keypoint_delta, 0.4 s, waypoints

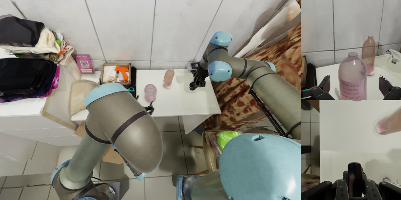R 291 628 439, 0 100 0, -6 0 100, 25. L -8 673 357, 36 23 91, 93 0 -37, 87. Camera 806, 3 89 46, 100 -3 0

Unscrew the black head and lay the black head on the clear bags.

R558594501500500523503500475 L500499501504499498496499501
